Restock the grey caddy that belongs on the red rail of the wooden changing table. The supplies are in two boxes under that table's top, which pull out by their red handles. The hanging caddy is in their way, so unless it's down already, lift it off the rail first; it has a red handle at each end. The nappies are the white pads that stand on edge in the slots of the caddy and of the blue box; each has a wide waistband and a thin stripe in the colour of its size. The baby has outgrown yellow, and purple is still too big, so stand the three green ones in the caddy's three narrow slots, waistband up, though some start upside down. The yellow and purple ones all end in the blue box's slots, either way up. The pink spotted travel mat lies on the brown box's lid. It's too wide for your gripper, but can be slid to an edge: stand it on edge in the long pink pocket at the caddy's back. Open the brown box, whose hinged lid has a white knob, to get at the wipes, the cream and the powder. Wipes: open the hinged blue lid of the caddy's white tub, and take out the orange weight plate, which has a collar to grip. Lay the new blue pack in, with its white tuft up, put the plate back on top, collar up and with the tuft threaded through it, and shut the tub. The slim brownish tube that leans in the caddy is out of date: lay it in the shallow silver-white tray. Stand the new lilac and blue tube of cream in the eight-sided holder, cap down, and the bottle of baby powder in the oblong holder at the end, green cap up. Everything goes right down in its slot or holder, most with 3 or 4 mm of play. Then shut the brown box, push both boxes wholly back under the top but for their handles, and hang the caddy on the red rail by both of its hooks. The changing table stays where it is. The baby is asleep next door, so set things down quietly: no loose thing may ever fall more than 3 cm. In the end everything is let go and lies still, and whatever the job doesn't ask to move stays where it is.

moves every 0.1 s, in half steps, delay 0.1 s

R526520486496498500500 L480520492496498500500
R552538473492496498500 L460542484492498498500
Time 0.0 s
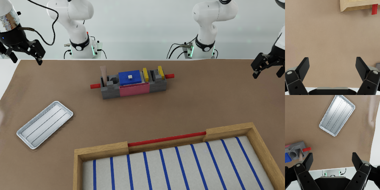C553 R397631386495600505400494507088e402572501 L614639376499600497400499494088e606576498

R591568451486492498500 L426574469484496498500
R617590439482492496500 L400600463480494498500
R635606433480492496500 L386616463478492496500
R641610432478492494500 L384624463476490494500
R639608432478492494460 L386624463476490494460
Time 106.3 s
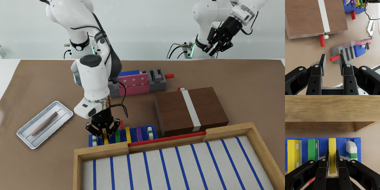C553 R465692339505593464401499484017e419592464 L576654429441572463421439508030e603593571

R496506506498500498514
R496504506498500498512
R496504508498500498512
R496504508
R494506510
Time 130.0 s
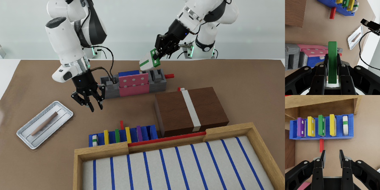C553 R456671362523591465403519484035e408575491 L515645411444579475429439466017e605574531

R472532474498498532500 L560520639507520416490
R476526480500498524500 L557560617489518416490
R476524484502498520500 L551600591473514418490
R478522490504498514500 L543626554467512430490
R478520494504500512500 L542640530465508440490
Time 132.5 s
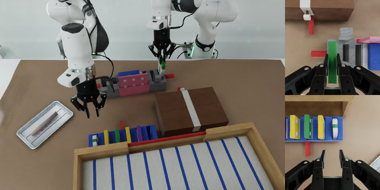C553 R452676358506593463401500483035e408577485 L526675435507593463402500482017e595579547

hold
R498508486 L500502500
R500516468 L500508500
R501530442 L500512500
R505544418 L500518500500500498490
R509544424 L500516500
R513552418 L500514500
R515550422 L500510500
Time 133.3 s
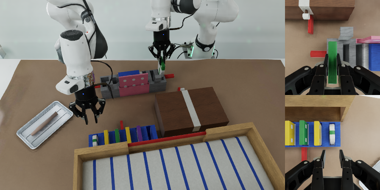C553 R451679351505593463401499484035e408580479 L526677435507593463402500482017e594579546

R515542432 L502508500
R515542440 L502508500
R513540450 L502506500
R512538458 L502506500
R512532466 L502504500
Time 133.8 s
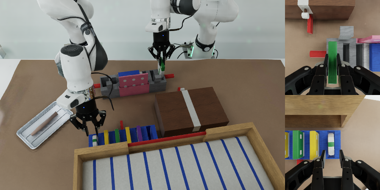C553 R452686342505593463401499484035e408586469 L526678435507593463402500482017e594579546

R510528472 L502504500
R510526474 L502504500
R510526474
R510528474
R510528474
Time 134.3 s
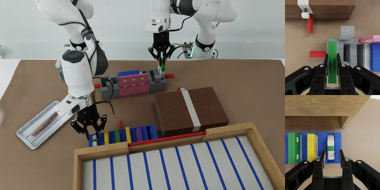C553 R452690340505593464401499484035e409588466 L526679435507593463402501482017e594579546

R510526474
R510520476
R510516478
R510512480
R510510480
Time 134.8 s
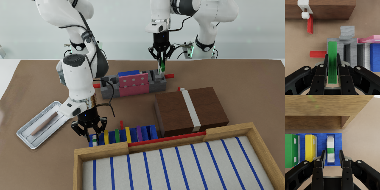C553 R452692339505593465401499484035e409590464 L526679435507593463402501482017e593579546

R510510482
R510510482
R508510484
R506508488
R502504492
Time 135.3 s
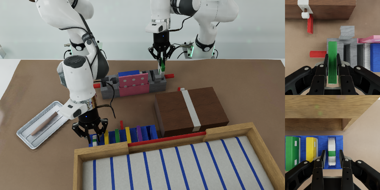C553 R453693338506593463401500483035e409591464 L526679435507593463402501482017e593579546

hold
hold
R498496502
R498496504
R498498504
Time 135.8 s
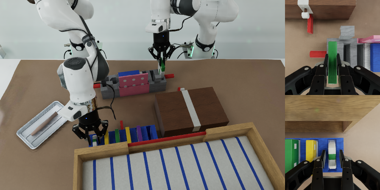C553 R453693336506593463401500483035e409592462 L526679435507593463402501482017e593579546

R498498504
R498498504
R498498506
R498498506
R498498506
R498498504500498500466 L500518500
R498498504500498500466 L500534500
R498498506500498500468 L500556500
R498498506500498500484 L500570500
R498498506500498500484 L498566500
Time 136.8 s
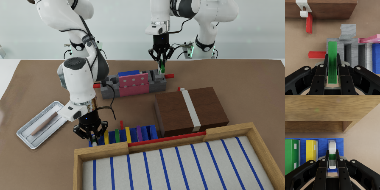C553 R453693336506593463401500483017e409592462 L526683435508592462402501482017e592578544

R498498506500498500484 L498558500
R498498506 L498544500
R498498506 L498532498
R498482506 L498520500
R498464506 L500510500
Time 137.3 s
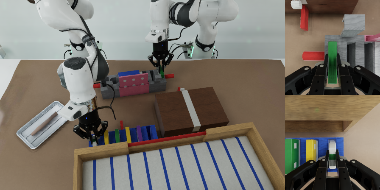C553 R453693337506593463401500483017e409591463 L526692435507592462402501482017e589577539

R498442506 L500506500500500500514
R498428508 L500502500500500500511
R498404508 L500502500500500500511
R500386506 L502502500500500500506
R504368506506514488490
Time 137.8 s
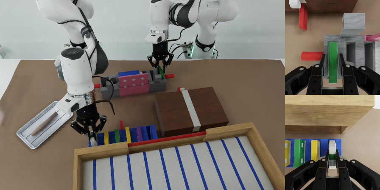C553 R453682337506592461402498482017e409588467 L526693435507592463402500482028e589577539

R510356506506528476490
R530372524506540456490
R548392545505550440490
R569436577503546426490 L498480508
R579470601499540420490 L496458518
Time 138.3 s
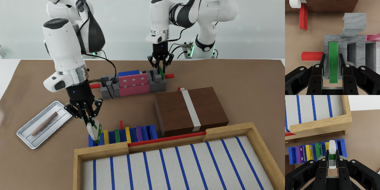C553 R457658340518590459402520500017e408581477 L526693435507592463402501482028e589577539

R555496587497528442490 L496458518
R539504582497514452490 L494422514506498514512
R525502564496508460490 L496430512506496514512
R533494556497502454490 L496404508512496526512
R531490546496500458490 L498424510510498520500
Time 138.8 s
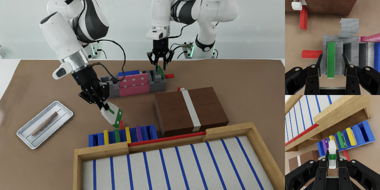C553 R468657356547576454419557511017e408575491 L525686435502593464402494479040e593577541

R541488550497494450490 L492410492520496544500
R540484540496494456490 L492432496516500536500
R553480555495486442490 L488416478523498558500
R563474563497478428490 L480408462523494576500
R571470571497472416490 L473394444525492596500
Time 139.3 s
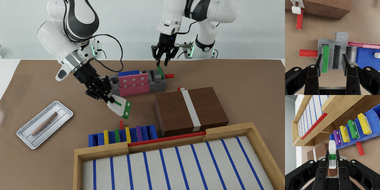C553 R474659364566560455436577508017e409574496 L524674431481594471408473472040e601577542

R563466569499468410490 L471404418509488604500
R559462563499468410490 L465424414499488598500
R544462534499478434490 L467456428493490574500
R536468514499484446490 L467480438487494558500
R528470492498490464490 L469488442481494548500
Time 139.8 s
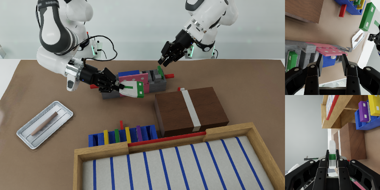C553 R483658380594522472478598501017e406574494 L522660415432567469444426464040e614575531

R532468492498490464490 L467482436477494548500
R524470486496494470490 L469476430474492546500
R522470484496494470490 L467474420465492552500
R516472480496498476490 L467468426466494546500
R514472480496498476490 L469462406451494555500
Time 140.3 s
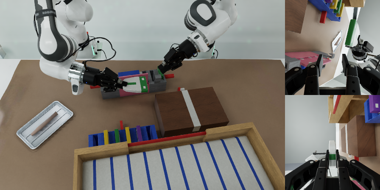C553 R486657383597512477488599501017e405575490 L520660407420543458467410472040e613574521

R514472480496498476490 L475458408451492553500
R514472480496498476490 L483458410453492547500
R512474478498498478490 L491468426464492534500
R508474476498500482490 L493466442470492526500
R508474474496500484490 L492462456478494518500
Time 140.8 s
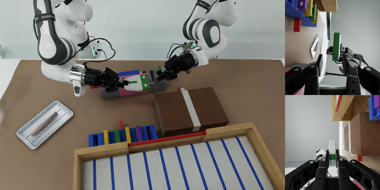C553 R487657384598508479493600502017e404576488 L517659396414510451493401491040e607574510

R508472472496502484490 L494462466482494514500
R508472474496502484490 L496462470486494510500
R506478474496500488490 L498462474486494508500
R504486478498500492490 L498464474486494508500
R504492482 L498464474486494508500
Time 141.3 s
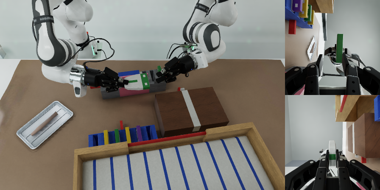C553 R487654382598502479498600500017e404577486 L516657394414505450497400495040e605574507

R504496490 L498472480490494506500
R504500498 L498484486494496502500
R502500504 L496494494
R502500506 L496500500
R502498506 L496502502
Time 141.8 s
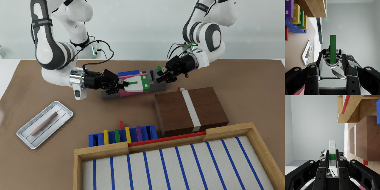C553 R487654380598500479500600500017e403578484 L517654391415500447500400500040e605574507

R502498506 L496504502
R502498506
R502498506
R502498506
R502498506
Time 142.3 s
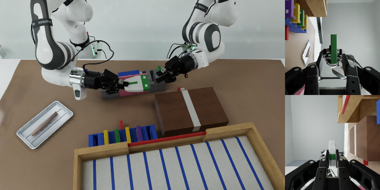C553 R487654380598500479500600500017e403578484 L516654391415500447500400500040e604574506

R502498506
R500498504
R500498504
R498500504
R498500504
R498502504
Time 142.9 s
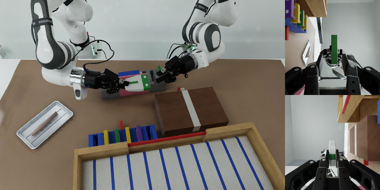C553 R488653380598500479500600500017e403577484 L516654391415500447500400500040e604574506

R498504504
R498504504
R498504502
hold
hold
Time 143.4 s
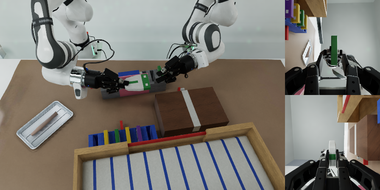C553 R488654381598500479500600500017e403577484 L516654391415500447500400500040e604574506

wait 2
L484498492
L466498482
L466500482
L460506480
L460510478
L460510478
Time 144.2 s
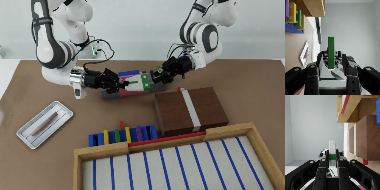C553 R488654381598501479499600500017e404577485 L512653389415499447501400500040e602574504

L466508482
L470508484
L476506486
L478506488
L478504488
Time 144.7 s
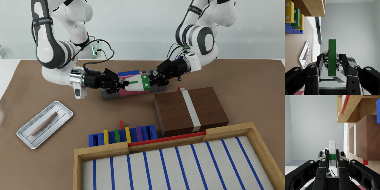C553 R488654381598501479499600500017e404577485 L507653386415499447501400500040e598575501

L476504490
L478504490
L482506492
L488506496
L492506498
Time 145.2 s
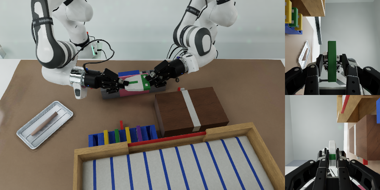C553 R488654381598501479499600500017e404577485 L504653384415500447500400500040e597576499

L494504500
L496504500
L496504500
L496502500
hold
hold
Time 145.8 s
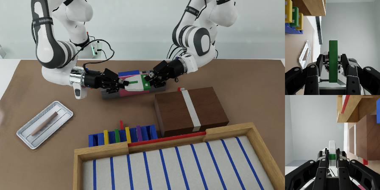C553 R488654381598501479499600500017e404577485 L503654385415500447500400500040e596576499

L502502496
L504502496
L504502496
hold
hold
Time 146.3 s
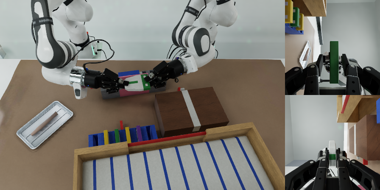C553 R488654381598501479499600500017e404577485 L504654384415501447499400500040e596576499

hold
hold
L500498502498502500460
L500498502498502500460
L500498502498502500460
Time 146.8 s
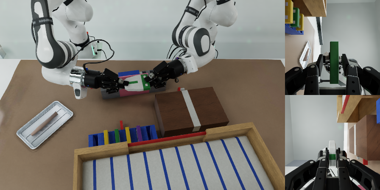C553 R488654381598501479499600500017e403577485 L504654384415501447499400500024e596576499

L500498502498502500476
L500502504500502500483
L500502504500502500483
L500502504500502500483
L500502504
L500502504
L500502504
L500502504
L500502504
L500502504
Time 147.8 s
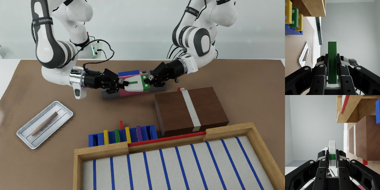C553 R487654381598501478499600500017e403577485 L504654384415500447500400500017e596576499

L500502504
L500502504
L500502504
L500502504
L500502504
L500502504
L500502504
L500502504
L500502504
L500502504
hold
R502498500500500498518
R502498500500500498518
R502498500500500498518
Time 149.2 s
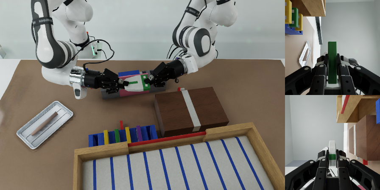C553 R488654381598500479500600500026e404577485 L504654384415500448499400500017e596576499

R500502498500500500509
R496506496 L498492498
R496506496 L498492498
R496506496 L498492498
R496506496 L498492498
R496506496 L498492496
R498506496 L500492496
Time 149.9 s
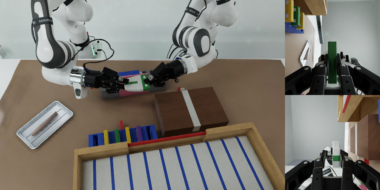C553 R488653381598500479500600500035e403577485 L503655385414501448499400500017e596576499

R498506498 L504492494
R476506504 L504492492
R452506507 L504492492
R434518503496500524500 L512490500500498498490
R424528503493498546500 L522486506
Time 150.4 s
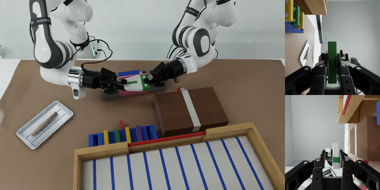C553 R485653380598500478500600500035e403577485 L503655385414501448499400500017e596576499

R436540493487498576500 L524464520510500482490
R450540479483498598500 L526444534520502466490
R466536470481498610500 L521416548531506450490
R486518480485498580500 L514408540522502460490
R490522476483498580500 L508414540520502462490
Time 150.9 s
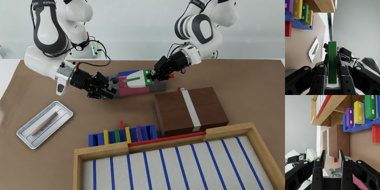C553 R474662374584549476449585493035e405575492 L507646390415525453479403487017e603574508

R488524488487496554500 L506432532516500464490
R476538476487496568500 L502454530520502464490
R482528484489496550500 L500454526518500466490
R490518488492498534500 L498468520512500474490
R492524482492496542500 L498458524514502474490
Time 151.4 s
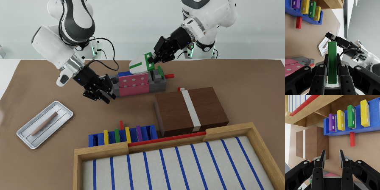C553 R471666371564572473424564488035e408574494 L508634395422546458460411477017e610573517

R486528482492496542500 L508464526516502468490
R486534474491498554500 L511454550524504454490
R496530474489496550500 L515466548520504462490
R494534468489496556500 L519458568527506450490
R496532468489496550500 L515476550520506462490
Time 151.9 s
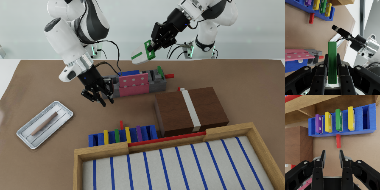C553 R467669368540586469408538486035e409574493 L508625402434567466440426469017e610574524

R494532466489496548500 L521490586523508452490
R492530466490496544500 L525502616523514444490
R492528470492496538500 L528536642517516432490
R492524474496496532500 L530556648509518428490
R492520482498496524500 L525606608493514432490
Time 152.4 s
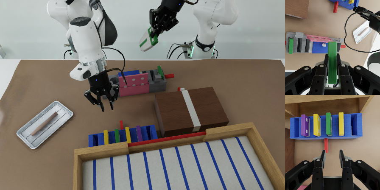C553 R467674364514592463402508484035e409576488 L513625425463591481415458468017e609575532

R492516484500496520500 L521648566483512438490
R492512490500498514500 L522684530477512444490
R492512492502498512500 L522702512475512448490
R494510494502498510500 L518688502477510454490
R494510496502496508500 L512670500480510460490
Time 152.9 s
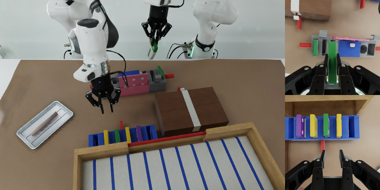C553 R466674362509592463401503484035e410577486 L515652434495595469403488478017e604575537

R494510496500496508500 L508632496486508472490
R494512496500496508500 L504604494492506480490
R496512496500498506500 L504576492496504490490
R500508498 L504562492498502494490
R500504498 L502548494
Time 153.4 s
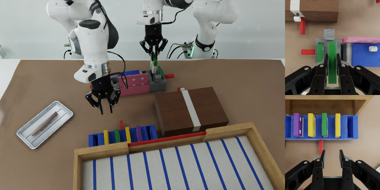C553 R465676362507593463402500483035e410577485 L516670434505593463402498482017e599575534

L502542496
L502532496
L500526496
L502522496
L500522496
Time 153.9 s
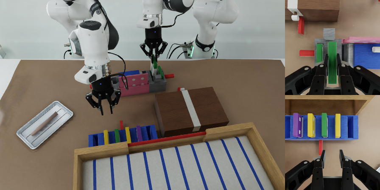C553 R466676361506593463402500483035e410578485 L516673434506592462402498481017e598575533

L500522496
L500522496
L500520498
L500514498
L500506500
hold
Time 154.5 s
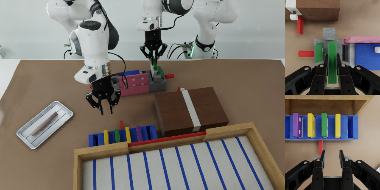C553 R466676361506593463402500483035e410578484 L516675434507593463402500482017e597575532

hold
L500494500
L500494500
L500494500
L500494500
L500494500
L500494500
L500494500
R508508486 L500500500
R518516470 L500506500
R531528446 L502512500
R547542425 L502516500
